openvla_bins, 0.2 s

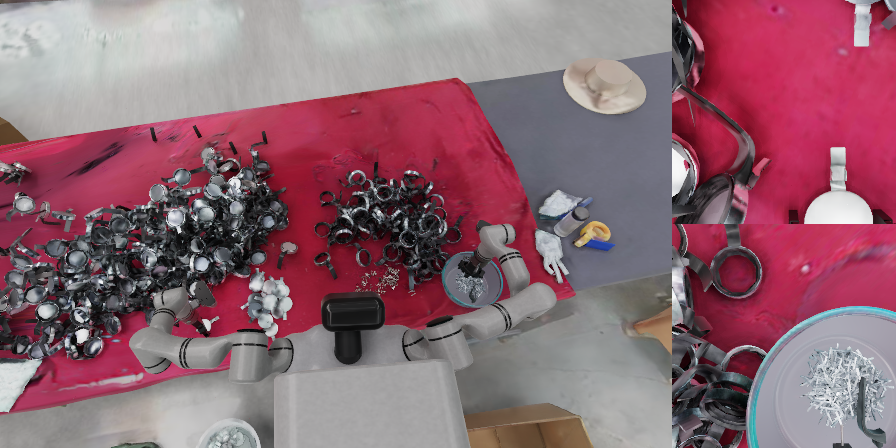R 469 182 1367, 1 47 88, 85 46 -26, 1. L -488 374 1404, 1 47 88, 59 71 -38, 64. Camera 1421, -1 -47 -88

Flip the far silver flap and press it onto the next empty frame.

128 128 128 128 128 128 0 128 128 127 128 128 127 159
